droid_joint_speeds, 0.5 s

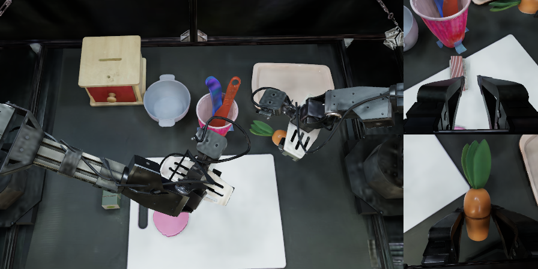R joints -13 -17 50 -4 45 19, 69 -215 87, 11 19 -98, 87 -49 0, 39. L joints -14 24 3 44 58 -97, 1 -24 94, 54 -32 -78, -50 -87 1, 17. Camera -279 8 909, 41 -2 -91, -3 -100 1

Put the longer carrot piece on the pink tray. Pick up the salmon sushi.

[-0.85, 0.22, -0.15, 0.26, 0.00, -1.22, 1.00, -0.05, 0.03, 0.07, 0.01, 0.04, -0.22, 0.24]
